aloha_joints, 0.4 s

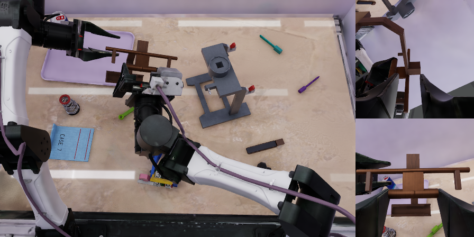R joints 65 105 80 40 59 11, 350 88 324, 99 7 11, 11 -91 -41, 70. L joints 2 122 137 -90 62 -65, 411 160 326, 16 -87 -47, 80 -16 57, 31. Camera 1 -10 907, 37 3 -93, 2 -100 -2
[0.031, 2.133, 2.384, -1.572, 1.081, -1.130, 0.36, 1.135, 1.838, 1.396, 0.695, 1.034, 0.197, 0.82]

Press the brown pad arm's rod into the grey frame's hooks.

[0.031, 2.129, 2.362, -1.555, 1.079, -1.138, 0.36, 1.145, 1.854, 1.421, 0.789, 1.009, 0.191, 0.34]
